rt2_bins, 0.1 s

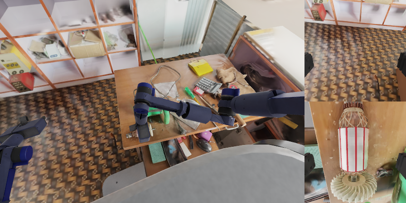R 336 -91 71, 17 0 -99, 97 -16 17, 82. L 588 410 79, 82 -2 -57, -1 -100 1, 82. Base. Head -22 56. Camera 44 -29 765, 52 -21 -83, -38 -93 0

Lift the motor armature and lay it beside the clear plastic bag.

0 128 128 128 128 128 128 1 128 128 128 128 128 128 0 128 128 128 128 128
